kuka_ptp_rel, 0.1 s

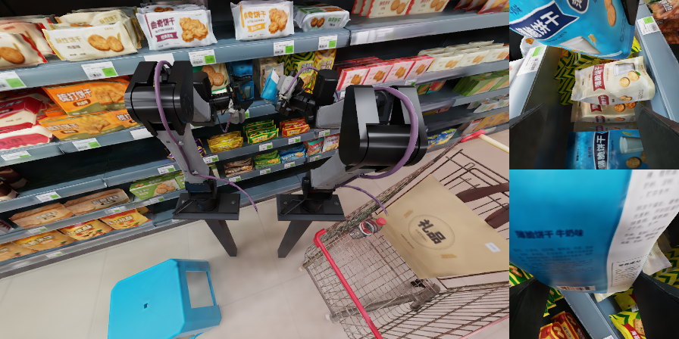R joints -2 69 29 38 -53 -52, 354 -70 115, 62 78 -2, 51 -38 77, 78. L joints 2 89 35 55 75 87, 364 38 117, 29 -96 1, -2 -2 -100, 86. Camera -259 8 441, 61 2 -79, 1 -100 -1

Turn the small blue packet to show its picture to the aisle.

R: PTP_REL {A1 -1.05, A2 1.92, A3 1.20, A4 0.30, A5 -3.40, A6 -3.80}
R: GRIP(71.1)
L: PTP_REL {A1 0.00, A2 -0.04, A3 0.03, A4 -0.08, A5 0.04, A6 0.04}
L: GRIP(87.0)
